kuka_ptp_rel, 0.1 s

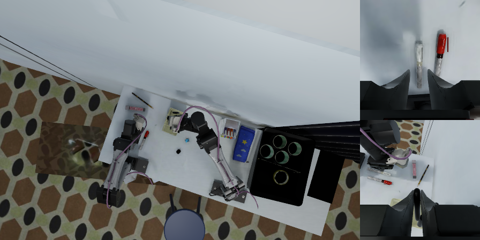R joints 45 113 118 -31 -44 -30, 309 141 335, -2 95 -31, 98 9 20, 10. L joints 4 56 36 -51 3 9, 171 319 77, 33 -3 -94, -10 -99 -1, 30. Camera 251 63 1471, 6 2 -100, 28 -96 -1

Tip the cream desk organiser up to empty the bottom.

R: PTP_REL {A1 0.03, A2 1.46, A3 0.33, A4 -0.05, A5 -0.04, A6 -0.09}
R: GRIP(0.0)
L: GRIP(30.3)
